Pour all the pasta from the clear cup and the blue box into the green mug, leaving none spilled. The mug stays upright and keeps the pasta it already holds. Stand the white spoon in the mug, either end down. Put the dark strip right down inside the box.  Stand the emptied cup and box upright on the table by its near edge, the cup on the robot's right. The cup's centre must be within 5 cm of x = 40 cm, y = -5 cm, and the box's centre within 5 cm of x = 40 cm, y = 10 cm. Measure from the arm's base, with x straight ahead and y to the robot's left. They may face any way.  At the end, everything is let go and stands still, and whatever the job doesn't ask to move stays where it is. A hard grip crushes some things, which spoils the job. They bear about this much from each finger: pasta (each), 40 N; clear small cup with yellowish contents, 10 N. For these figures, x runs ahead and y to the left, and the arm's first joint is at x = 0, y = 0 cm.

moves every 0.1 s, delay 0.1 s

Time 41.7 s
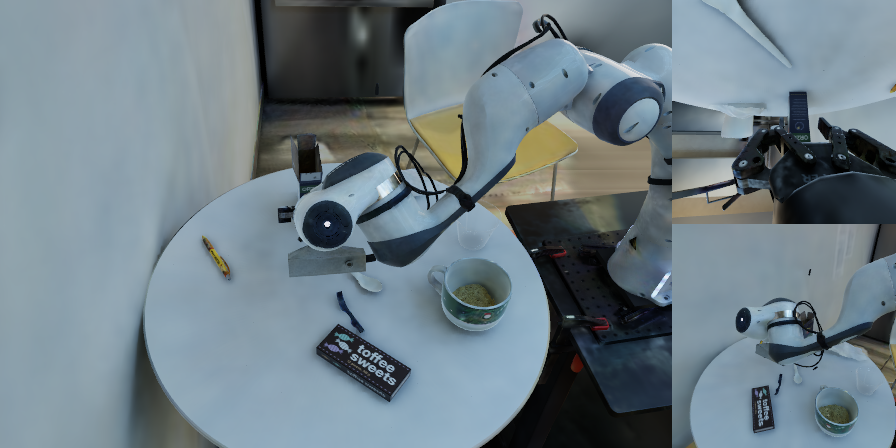C544 R490712476494564577400501492069e603637463

R494515526499498500515
R495514522499498500505
R497513519
R498511515
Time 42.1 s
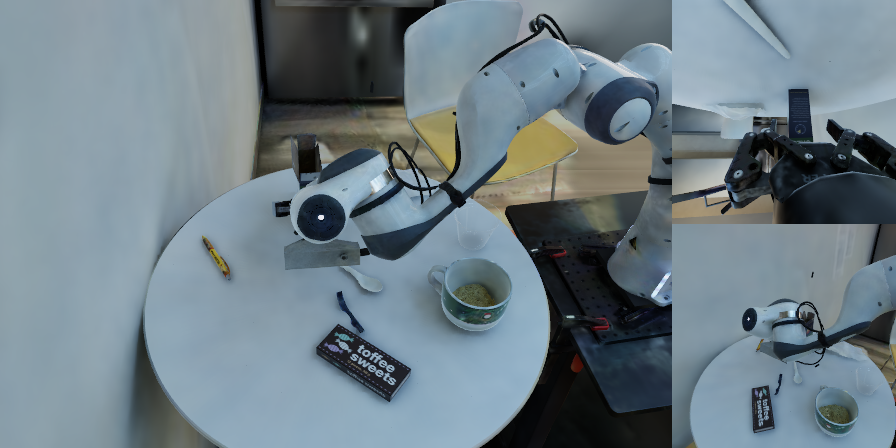C544 R488715483495564577400500493088e602638466

R499509513
R499508512
R500507508
R500506508
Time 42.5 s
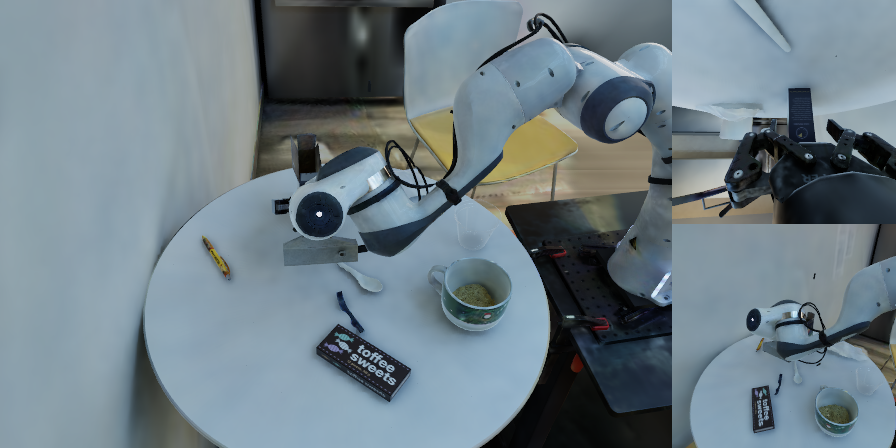C544 R488717487495564577400500493088e601638467

R500506508499497500500
R500507509
R500506508
R501505507
